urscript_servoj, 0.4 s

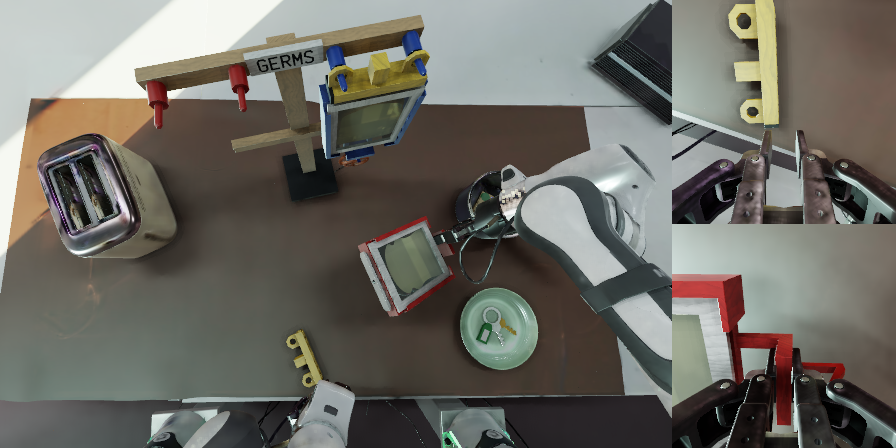R joints 5 12 -3 -112 32 108 -37, 535 -256 109, -23 49 -84, 35 -76 -54, 12. L joints -60 -15 -6 -147 -1 134 -85, 202 18 89, 2 -2 -100, 39 -92 3, 24. Camera 470 4 763, 15 -2 -99, 0 -100 2
servoj([0.0875, 0.2148, -0.0589, -1.9531, 0.5663, 1.8927, -0.6379]) # right
rq_move(219) # right
servoj([-1.0522, -0.2700, -0.1131, -2.5594, -0.0177, 2.3389, -1.4921]) # left
rq_move(186) # left

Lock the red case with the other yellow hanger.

rq_move(254) # right
servoj([-1.0375, -0.2748, -0.1123, -2.5775, -0.0204, 2.3224, -1.4970]) # left
